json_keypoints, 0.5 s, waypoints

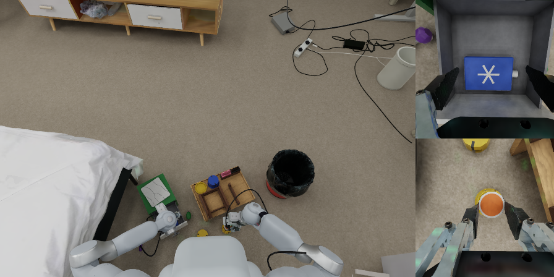R 310 -108 93, -1 35 -94, 100 2 0, 38. L 356 233 93, 23 12 -97, 47 -88 0, 95. Camera 46 -5 1562, 50 0 -87, -3 -100 -1
{"right": {"points": [311.2, -149.6, 205.4, 281.2, -108.6, 92.9, 338.9, -107.5, 92.7]}, "left": {"points": [328.8, 218.8, 208.6, 383.4, 182.3, 92.8, 329.1, 283.7, 92.4]}}

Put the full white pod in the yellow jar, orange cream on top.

{"right": {"points": [309.9, -149.5, 189.8, 298.6, -108.2, 77.3, 318.6, -107.8, 77.2]}, "left": {"points": [326.5, 220.1, 174.6, 380.6, 183.5, 58.5, 326.0, 285.7, 58.6]}}
